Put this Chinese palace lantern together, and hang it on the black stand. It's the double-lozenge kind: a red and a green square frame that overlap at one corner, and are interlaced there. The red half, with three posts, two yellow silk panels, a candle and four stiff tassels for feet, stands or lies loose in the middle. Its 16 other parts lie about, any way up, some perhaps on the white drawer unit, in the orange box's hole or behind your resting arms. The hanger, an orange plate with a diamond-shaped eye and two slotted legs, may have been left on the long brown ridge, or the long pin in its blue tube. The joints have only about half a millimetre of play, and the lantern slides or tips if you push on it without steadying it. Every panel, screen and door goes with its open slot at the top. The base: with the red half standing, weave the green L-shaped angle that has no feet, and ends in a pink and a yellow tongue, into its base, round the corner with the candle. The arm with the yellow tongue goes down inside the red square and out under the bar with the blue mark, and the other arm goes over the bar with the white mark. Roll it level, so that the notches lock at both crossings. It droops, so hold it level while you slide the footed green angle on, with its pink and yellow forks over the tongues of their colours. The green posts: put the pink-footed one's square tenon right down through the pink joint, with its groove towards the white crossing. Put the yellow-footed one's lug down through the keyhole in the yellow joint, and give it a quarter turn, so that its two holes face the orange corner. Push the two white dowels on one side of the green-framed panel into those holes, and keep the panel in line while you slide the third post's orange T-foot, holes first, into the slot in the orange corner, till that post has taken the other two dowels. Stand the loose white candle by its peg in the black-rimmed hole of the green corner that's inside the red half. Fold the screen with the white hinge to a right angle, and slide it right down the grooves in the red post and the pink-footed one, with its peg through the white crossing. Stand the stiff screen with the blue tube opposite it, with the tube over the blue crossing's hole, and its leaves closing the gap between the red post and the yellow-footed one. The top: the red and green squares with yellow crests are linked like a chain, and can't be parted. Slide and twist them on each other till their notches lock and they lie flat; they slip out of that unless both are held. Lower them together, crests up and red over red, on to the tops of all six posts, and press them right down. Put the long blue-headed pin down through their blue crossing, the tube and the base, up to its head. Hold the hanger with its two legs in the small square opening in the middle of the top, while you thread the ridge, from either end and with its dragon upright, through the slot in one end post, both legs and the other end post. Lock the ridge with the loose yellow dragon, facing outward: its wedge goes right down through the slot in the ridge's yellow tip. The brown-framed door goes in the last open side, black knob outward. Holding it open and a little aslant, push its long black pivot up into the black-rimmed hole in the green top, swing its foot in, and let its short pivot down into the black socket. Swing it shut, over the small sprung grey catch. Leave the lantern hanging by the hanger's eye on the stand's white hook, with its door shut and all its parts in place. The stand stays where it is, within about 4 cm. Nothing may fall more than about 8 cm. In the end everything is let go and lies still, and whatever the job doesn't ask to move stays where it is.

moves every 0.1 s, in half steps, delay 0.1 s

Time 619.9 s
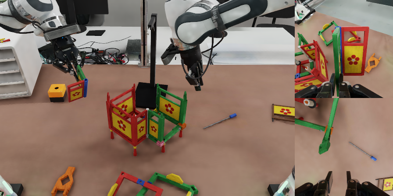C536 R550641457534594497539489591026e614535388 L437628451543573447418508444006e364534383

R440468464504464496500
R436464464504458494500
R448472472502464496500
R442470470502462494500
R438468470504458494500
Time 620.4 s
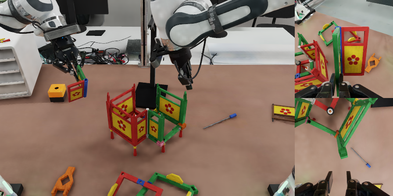C536 R539635451535593507519486597026e612535386 L437628451543573447418508444006e364534383

R450474476504464494500
R442472472504462492500
R436468468504458492500
R446474476502466492500
R438472472504462492500
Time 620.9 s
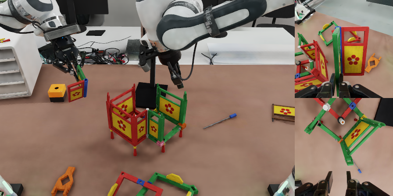C536 R528629445535592517496483598026e609536384 L437628451543573447418508444006e364534383

R434468472506458492500
R446474478504464492500
R440472472504462492500
R434468470506458490500
R446474478506466492500
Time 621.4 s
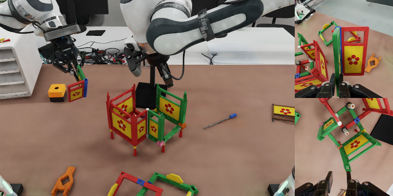C536 R518624440533590528474480594026e605537382 L437628451543573447418508444006e364534383

R440472472506462490500
R432470470506456490500
R448478478506466492500
R440474474506462490500
R436472472508458490500
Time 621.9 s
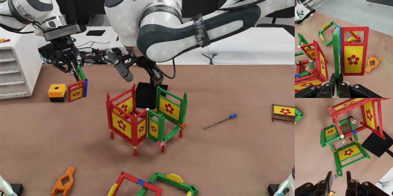C536 R507619435529587539452478585026e601538379 L437628451543573447418508444006e364534383

R424468470510452488500
R416466464510448488500
R414466464512446486500
R414468468512446486500
R414470470514446486500
